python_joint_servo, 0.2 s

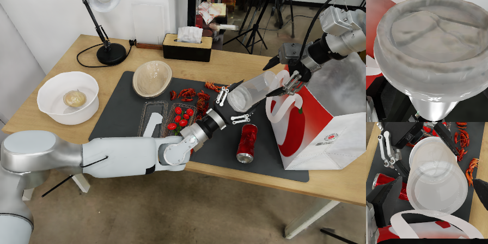R joints 69 61 -113 57 72 11 -72, 639 -155 303, 16 52 -84, 93 21 31, 80. L joints -12 -63 72 -84 142 22 37, 655 -126 245, 68 -66 31, 49 73 47, 75. Camera 136 -28 753, 58 12 -80, 20 -98 0
right.servo_j([1.209, 1.072, -1.979, 0.999, 1.251, 0.193, -1.250])
right.gripper.move(0.080)
left.servo_j([-0.209, -1.107, 1.256, -1.469, 2.476, 0.387, 0.654])
left.gripper.move(0.075)

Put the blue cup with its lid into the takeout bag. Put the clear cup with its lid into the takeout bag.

right.servo_j([1.206, 1.076, -1.983, 1.014, 1.244, 0.189, -1.230])
right.gripper.move(0.071)
left.gripper.move(0.072)
